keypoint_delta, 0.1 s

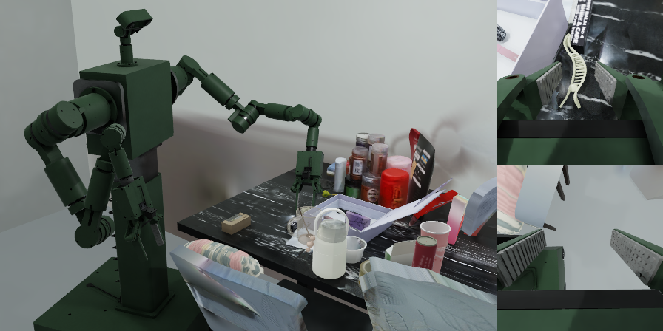R -267 753 1346, 29 95 -12, -36 0 -93, 85. L 206 826 1808, -13 82 -56, -93 9 35, 48. Camera 854, 0 34 94, 100 0 0

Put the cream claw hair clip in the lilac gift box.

L500503500534497488466503513
